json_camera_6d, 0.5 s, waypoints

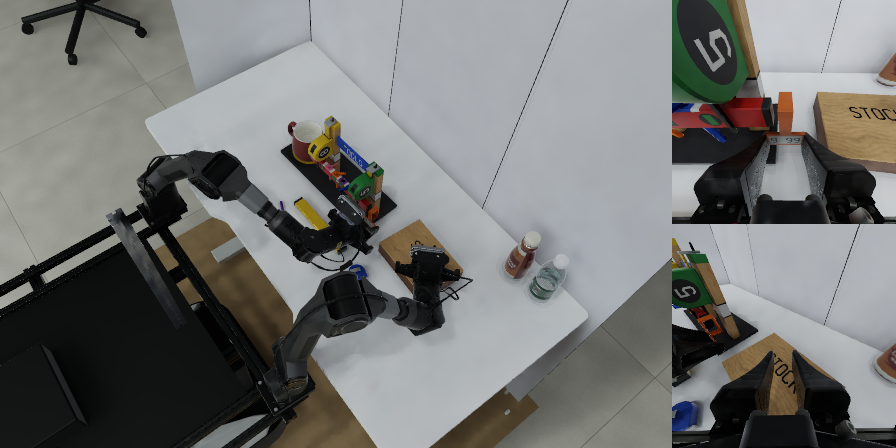R 217 63 1357, 15 -61 78, 99 13 -9, 22. L 81 1 1449, 67 -23 71, 64 66 -39, 39. Camera 1291, 0 -52 -85
{"right": {"position": [0.217, 0.063, 1.357], "rotation": [0.047, -0.779, -0.625, 0.988, 0.128, -0.085], "gripper": 0.022}, "left": {"position": [0.081, 0.001, 1.449], "rotation": [0.379, -0.712, -0.592, 0.641, 0.663, -0.386], "gripper": 0.039}}

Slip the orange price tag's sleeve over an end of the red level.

{"right": {"position": [0.217, 0.063, 1.357], "rotation": [0.048, -0.778, -0.627, 0.988, 0.129, -0.085], "gripper": 0.023}, "left": {"position": [0.080, -0.003, 1.449], "rotation": [0.371, -0.727, -0.578, 0.640, 0.651, -0.409], "gripper": 0.000}}
